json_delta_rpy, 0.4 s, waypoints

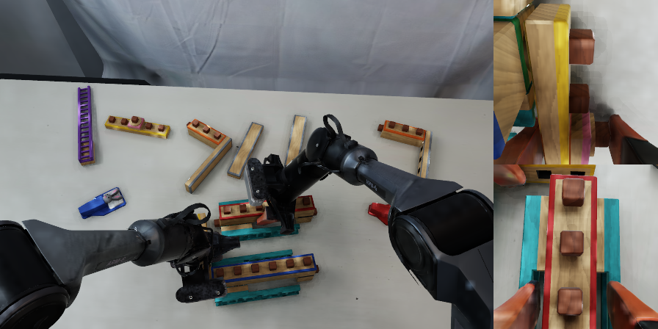R 356 -20 53, -7 48 -87, 98 18 2, 44. L 268 100 19, 26 4 -96, -19 98 -1, 42. Camera -7 -9 758, 55 3 -83, 5 -100 0

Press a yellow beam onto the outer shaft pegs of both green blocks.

{"right": {"position": {"x": -4.5, "y": -0.2, "z": -2.2}, "rotation": {"roll": 0.0, "pitch": 1.1, "yaw": -0.5}, "grip": 0.00}, "left": {"rotation": {"roll": 0.0, "pitch": 0.0, "yaw": 0.1}, "grip": 0.00}}
